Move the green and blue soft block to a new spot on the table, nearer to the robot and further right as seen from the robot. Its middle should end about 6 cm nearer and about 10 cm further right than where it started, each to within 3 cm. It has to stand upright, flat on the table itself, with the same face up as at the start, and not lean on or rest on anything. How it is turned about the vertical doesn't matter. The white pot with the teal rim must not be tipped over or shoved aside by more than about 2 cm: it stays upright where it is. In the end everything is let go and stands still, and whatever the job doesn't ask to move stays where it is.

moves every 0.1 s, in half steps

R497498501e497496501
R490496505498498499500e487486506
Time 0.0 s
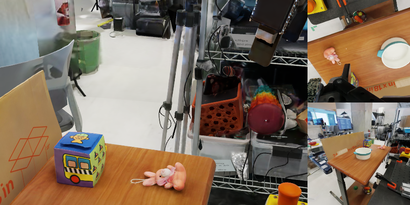C526 R525541356479597514444500417088e650485300

R478490513e472470511
R462482522497494497500e452450520
R442476533495492496500e428430530
R424472548494490493500e403412542
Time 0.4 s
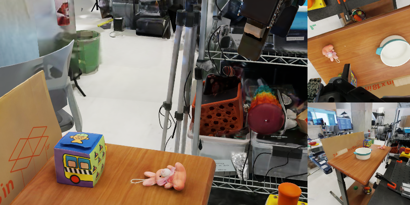C526 R522540357479597513446500416088e646480302

R407476563490488492500e377402553
R391484576491488490500e353398564
R379496591489488489500e333400573
R368510604489488489500e314410583
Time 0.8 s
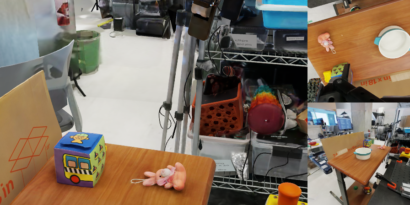C526 R509538366481598509450499413088e630469309

R361526616490486488500e301424595
R357542627490486488500e291442604
R356562635490488488500e286464611
R357580642492488488500e286486617
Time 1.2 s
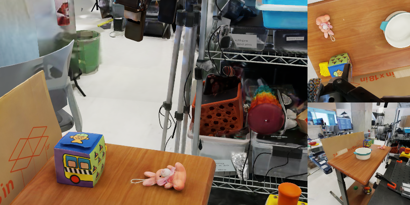C526 R491545383486599505455498410088e604460322

R364600647492488488500e290510618
R373614646494488489500e298532619
R385626644494488489500e310552615
R398634638495488490500e325568610
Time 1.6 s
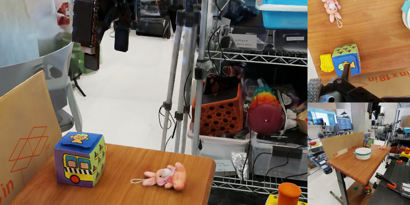C526 R476563402493600501460498408088e577463337

R410638628497488490500e343580602
R422636618498488493500e362588593
R434628605498490493500e381588581
R446614591500490496500e401586569
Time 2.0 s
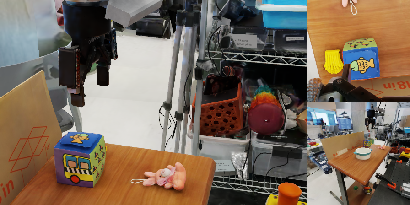C526 R468584417499600500464500407088e558474350

R455594577499492497500e420576557
R464572561501492498500e440564544
R472544545e461546530
R477518532e478528519
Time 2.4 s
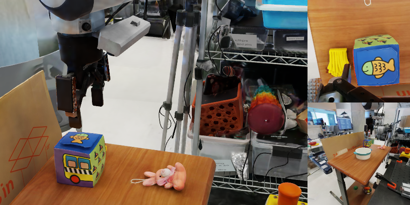C526 R465597424502600500467500406088e550482356

R481500521
R485490516
R489490513
R491492512
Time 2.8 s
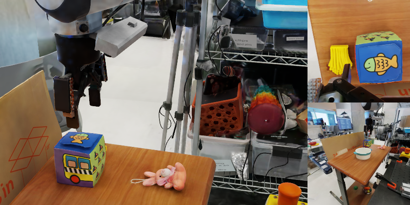C526 R463597426501600500467501405088e549483357

R494494510
R495496509
R496498505
hold
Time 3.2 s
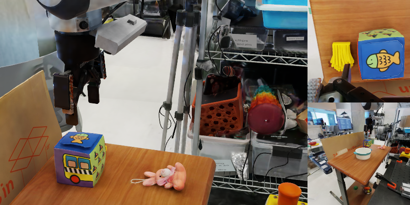C526 R463596427500600501468501405088e549484357

hold
hold
hold
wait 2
R489522502498494499500
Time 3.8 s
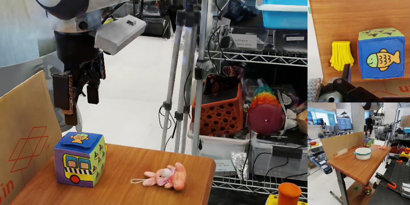C526 R462597427500600500469500405088e548484357

R477546504498488499500
R474570505498488499500
R476578506500490500500
R480566507501494503500
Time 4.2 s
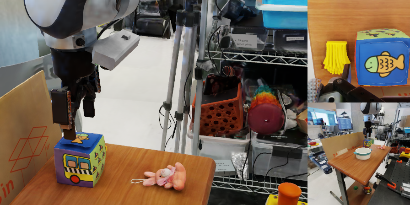C526 R460605427502600499474500404088e545489359

R484554507
R489542506
R492534505
R492530503
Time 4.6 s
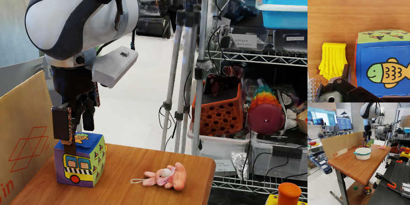C526 R460612427502600499475500403088e542492361

R492520503
R493518502
R493516502
R494518500
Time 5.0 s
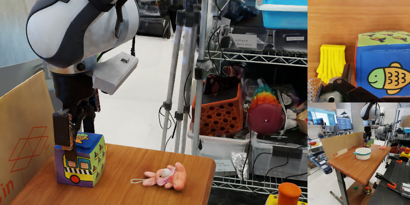C526 R460615427502600499475500403088e541493361

R496520499
R496520499
R498514499
R498508499
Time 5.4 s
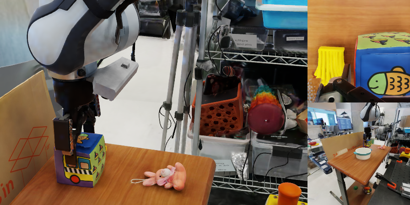C526 R460617427502600499475500403088e541494362

R496504499
R496502499
R496502499
hold
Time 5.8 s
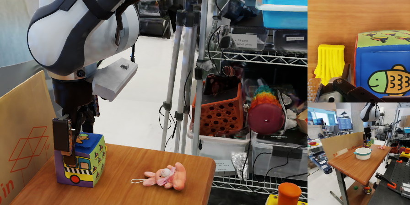C526 R459618427500600500475500403088e541495362

hold
R503502497
R503500497
R503498497
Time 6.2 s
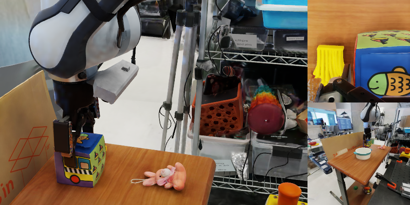C526 R459618427500600500475500403088e541495362

R503496499
R503494499
R503494499
R503494499501500498460
R503494499501500498460
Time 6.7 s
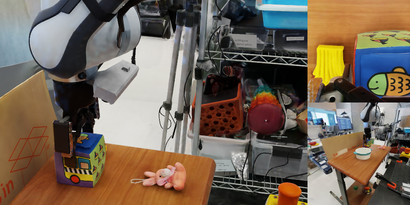C526 R459618427500600500475500403081e541495362

R503494499501500498460
R503494499499500497460
R505494498499500497460
R505494498499500497460
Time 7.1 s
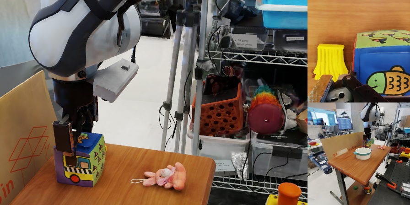C526 R459618427499600500475500403072e541494362

R506474496499500497460
R508454495
R508438495
R508430497
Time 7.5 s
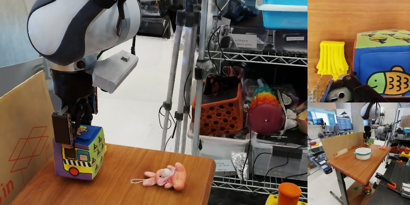C526 R459612427499600500475500403072e543492361

R508448497
R510472497
R509492499
R509502499
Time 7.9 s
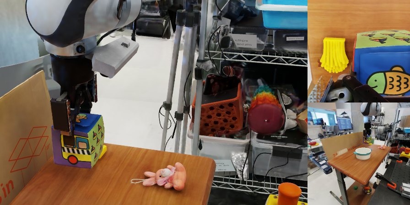C526 R459607427499600499475499403072e545489360

R506504500
R506502502
R503500503
R503500503
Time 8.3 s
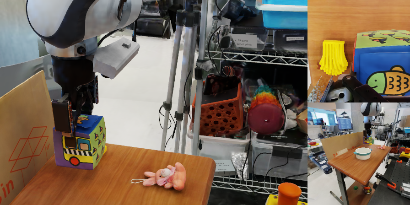C526 R460607426500600499475499403072e545489360

hold
hold
hold
hold
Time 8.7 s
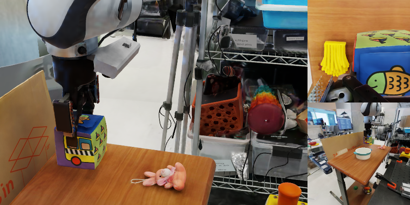C526 R461607427500600499475500403072e545489360

R496500500
R496500500
hold
hold
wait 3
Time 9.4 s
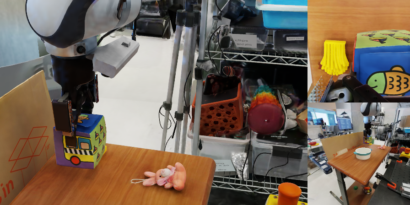C526 R460607427500600500475500403072e544489360

hold
R522496515500496500490
R544490530500490500490
R567490543500484500490
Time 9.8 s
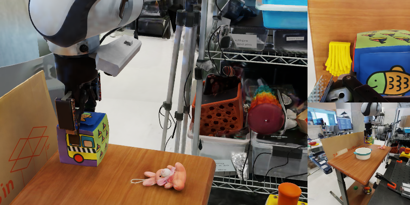C526 R462607429501600500476501403072e545489360

R585490548499480502490
R571492532497484501490
R573492528499484504490
R574492526499482504490
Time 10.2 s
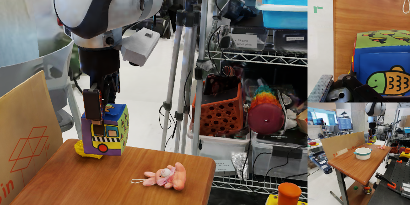C526 R473606437502600500481500402072e549487363

R558494516500484504490
R557504518500482504490
R554514516500482504490
R541516509500484504490
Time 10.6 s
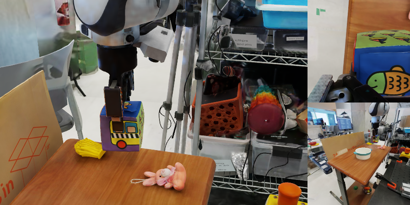C526 R480607441503600499487499401072e551486365

R526526506502488507490
R511530500502490507490
R501534496502492507490
R497532497500494504490
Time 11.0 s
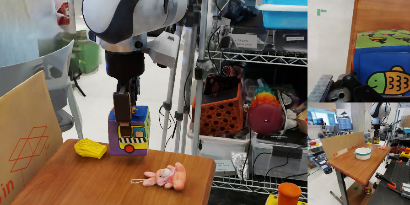C526 R483611442503600499489500401072e552487365

R497530497500494506490
R496528499502494507490
R496526499502494507490
R497526497502494507490
